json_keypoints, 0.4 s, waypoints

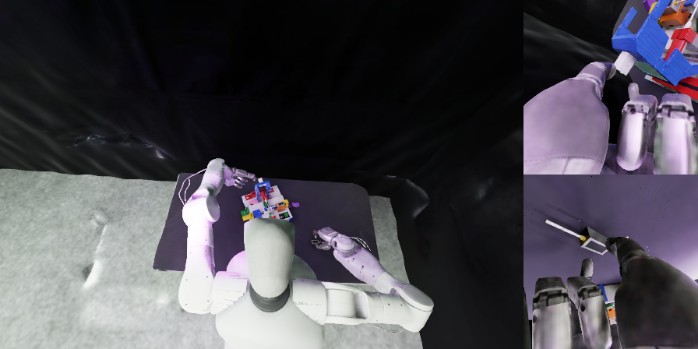R 334 -258 35, -2 26 -97, -100 -6 1, 30, tips -40 -75 199, -36 -111 197, -18 -75 99, 1 -78 91, 19 -87 80. L 601 100 182, -18 -96 -21, 28 15 -95, 29, tips -44 77 197, -42 114 197, -17 75 101, 3 76 93, 21 82 84. Camera -86 36 1324, 53 2 -85, 8 -100 2
{"right": {"points": [336.9, -288.6, 151.4, 359.1, -256.0, 35.3, 309.3, -259.1, 35.7], "thumb": [-39.9, -75.0, 199.5], "index": [-35.9, -111.2, 197.4], "middle": [-17.6, -74.7, 98.9], "ring": [1.1, -78.3, 90.5], "little": [19.3, -86.8, 80.1]}, "left": {"points": [622.4, 215.2, 207.0, 607.9, 103.5, 159.0, 594.3, 96.0, 205.7], "thumb": [-44.0, 76.8, 197.1], "index": [-41.9, 113.9, 197.3], "middle": [-16.6, 74.8, 100.8], "ring": [2.8, 75.5, 92.7], "little": [20.6, 82.5, 84.1]}}

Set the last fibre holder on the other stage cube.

{"right": {"points": [337.1, -283.6, 132.5, 360.9, -250.4, 16.6, 308.5, -253.6, 16.9], "index": [-35.8, -111.0, 197.4]}, "left": {"points": [622.5, 215.3, 207.1, 608.3, 103.8, 157.9, 594.2, 95.9, 206.5], "thumb": [-43.9, 77.3, 196.9], "index": [-41.9, 113.8, 197.2]}}
